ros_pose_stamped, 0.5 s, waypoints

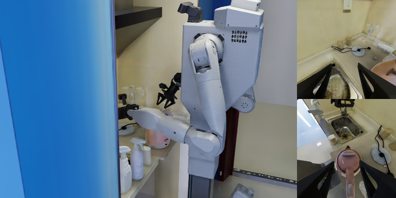R 304 -78 264, 35 66 -67, 88 -47 -1, 67. L 475 172 280, 71 -59 -38, -64 -77 0, 69. Camera -316 1677 984, 35 -87 -34, -93 -38 0
right_pose: {position: {x: 0.3044, y: -0.0782, z: 0.2639}, orientation: {x: -0.784, y: -0.468, z: -0.349, w: 0.213}}
right_gripper: {position: 0.0671}
left_pose: {position: {x: 0.4749, y: 0.1720, z: 0.2798}, orientation: {x: 0.780, y: -0.280, z: 0.526, w: 0.190}}
left_gripper: {position: 0.0692}

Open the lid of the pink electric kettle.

right_pose: {position: {x: 0.3168, y: -0.0657, z: 0.2566}, orientation: {x: -0.783, y: -0.469, z: -0.349, w: 0.211}}
right_gripper: {position: 0.0681}
left_pose: {position: {x: 0.4750, y: 0.1714, z: 0.2794}, orientation: {x: 0.780, y: -0.281, z: 0.526, w: 0.189}}
left_gripper: {position: 0.0703}
